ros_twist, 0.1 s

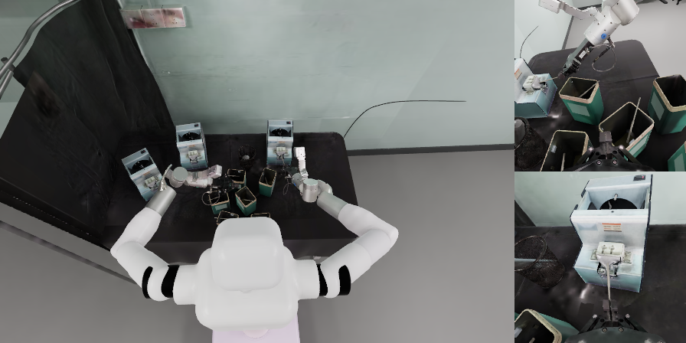R 572 -180 96, 77 29 -57, 23 -96 -17, 2. L 441 51 160, 6 -90 -44, -99 -1 -11, 0. Camera -128 -20 1319, 48 -2 -88, -1 -100 1

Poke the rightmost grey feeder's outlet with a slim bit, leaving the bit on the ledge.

right_twist: {linear: {x: 0.018, y: 0.006, z: 0.002}, angular: {x: 0.00, y: 0.00, z: 0.00}}
right_gripper: {position: 0.000}
left_twist: {linear: {x: 0.001, y: -0.003, z: -0.002}, angular: {x: 0.00, y: 0.00, z: 0.00}}
left_gripper: {position: 0.000}
